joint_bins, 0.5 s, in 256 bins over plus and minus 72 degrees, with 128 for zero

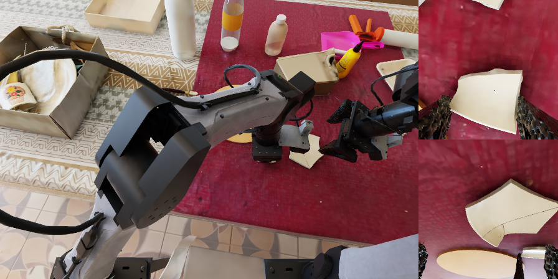R joints -26 99 68 -56 -24 89, 315 -301 70, 22 34 -91, -91 42 -6, 93. L joints -50 133 108 -57 7 43, 293 -149 18, -1 -18 -98, -100 6 0, 53. Camera 54 3 551, 46 -1 -89, 1 -100 1

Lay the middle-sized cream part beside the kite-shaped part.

128 128 128 128 128 128 255 128 128 127 129 127 128 123
